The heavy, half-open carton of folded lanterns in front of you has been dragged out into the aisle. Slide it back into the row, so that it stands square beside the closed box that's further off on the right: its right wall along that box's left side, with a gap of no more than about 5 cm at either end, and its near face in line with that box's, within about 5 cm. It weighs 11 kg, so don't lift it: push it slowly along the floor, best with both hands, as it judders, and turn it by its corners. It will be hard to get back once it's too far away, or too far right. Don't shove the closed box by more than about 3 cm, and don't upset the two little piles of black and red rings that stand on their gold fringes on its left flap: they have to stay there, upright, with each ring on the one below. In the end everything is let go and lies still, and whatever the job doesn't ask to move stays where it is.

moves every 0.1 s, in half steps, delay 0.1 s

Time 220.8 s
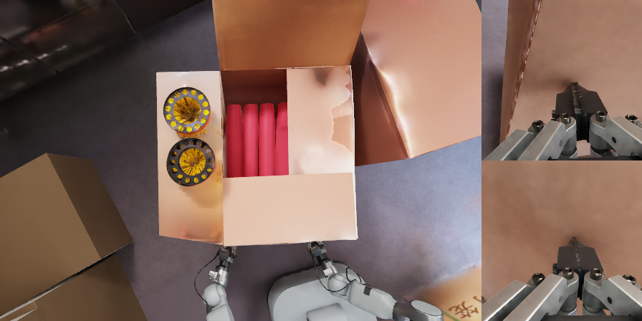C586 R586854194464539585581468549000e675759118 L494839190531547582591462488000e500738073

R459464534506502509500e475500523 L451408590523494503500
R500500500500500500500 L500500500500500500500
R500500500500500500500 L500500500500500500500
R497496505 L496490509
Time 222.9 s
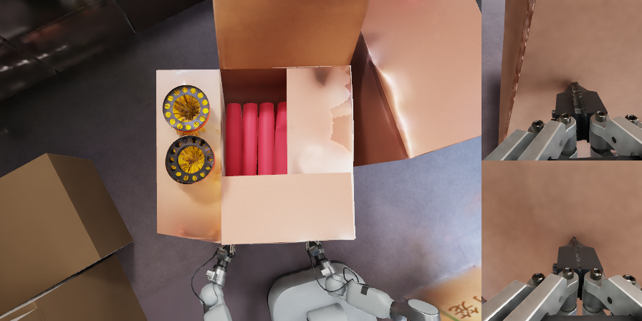C586 R583854194465538585582468548000e673759119 L493836191533545583591462485000e499737074

R453458536508500508500e474498527 L443422598519490504500
R500500500500500500500 L500500500500500500500
R500500500500500500500 L500500500
R499496502 L498492507
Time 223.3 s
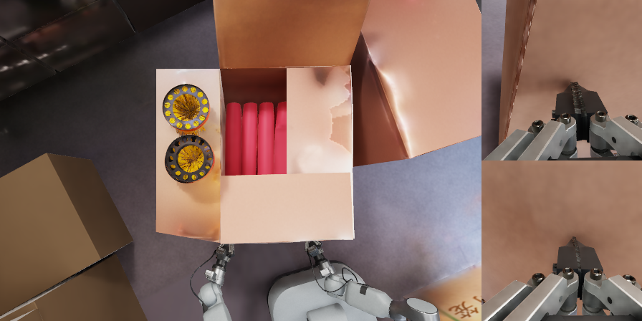C586 R583853194465538586582469548000e673759120 L492836192533545583591462485000e500738075

R499498502 L498492507
R499498502 L498492507
R499498502 L498492507
R498496492 L499492496
R498496484 L499490488
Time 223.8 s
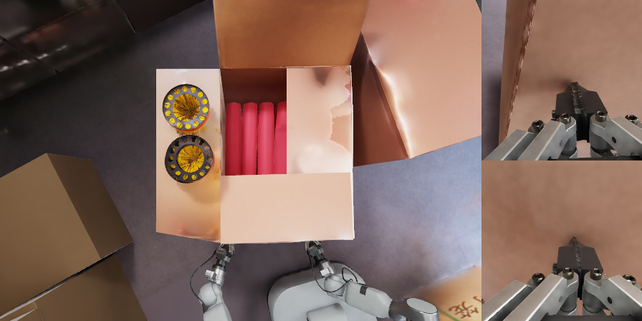C586 R583853194465537586582469547000e672759120 L492836192533545583591462485000e500738074

R497508486500496500500 L491516490498498500500
R496526491498492499500 L482546494492496502500
R496518499497496497500 L480540501491494504500
R500500500500500500500 L500500500500500500500
